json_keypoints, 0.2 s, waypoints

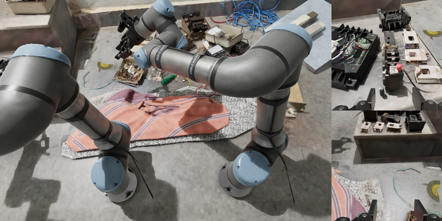R 526 250 291, 1 73 -69, 100 -1 0, 54. L 352 756 244, 72 -15 -68, -20 -98 0, 55. Camera -162 40 942, 50 0 -87, -4 -100 -2
{"right": {"points": [524.8, 162.8, 373.6, 488.6, 250.2, 291.1, 562.8, 249.7, 291.4]}, "left": {"points": [266.2, 774.5, 326.1, 344.5, 719.7, 244.5, 359.7, 792.7, 244.2]}}

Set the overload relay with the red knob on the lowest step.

{"right": {"points": [524.7, 162.8, 373.9, 488.3, 250.3, 291.3, 563.1, 249.8, 291.7]}, "left": {"points": [259.1, 775.5, 335.4, 337.2, 720.8, 253.5, 352.5, 794.2, 253.4]}}
